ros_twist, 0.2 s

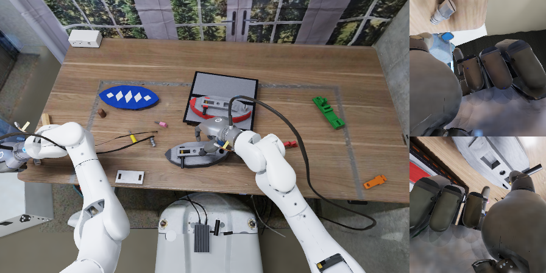R 436 13 104, -14 22 -96, -99 -11 12, 40, tips -70 -139 228, -69 -190 229, -31 -144 132, -12 -150 120, 3 -158 114. L 426 642 74, 19 20 -96, -57 82 6, 37, tips -70 141 222, -68 188 223, -29 146 128, -12 151 120, 5 160 111. Camera 121 -9 855, 42 1 -91, 0 -100 -2

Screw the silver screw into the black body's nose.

right_twist: {linear: {x: 0.000, y: 0.000, z: 0.000}, angular: {x: 0.00, y: 0.00, z: 0.00}}
right_gripper: {position: 0.042}
right_thumb: {thumb_x: 0.000, thumb_y: 0.000, thumb_z: 0.000}
right_index: {index_x: 0.000, index_y: 0.000, index_z: 0.000}
right_middle: {middle_x: 0.000, middle_y: 0.000, middle_z: 0.000}
right_ring: {ring_x: 0.000, ring_y: 0.000, ring_z: 0.000}
right_little: {little_x: 0.000, little_y: 0.000, little_z: 0.000}
left_twist: {linear: {x: -0.022, y: 0.011, z: -0.017}, angular: {x: -0.17, y: -0.03, z: 0.21}}
left_gripper: {position: 0.040}
left_thumb: {thumb_x: 0.000, thumb_y: 0.000, thumb_z: 0.000}
left_index: {index_x: 0.000, index_y: 0.000, index_z: 0.000}
left_middle: {middle_x: 0.000, middle_y: 0.000, middle_z: 0.000}
left_ring: {ring_x: 0.000, ring_y: 0.000, ring_z: 0.000}
left_little: {little_x: 0.000, little_y: 0.000, little_z: 0.000}
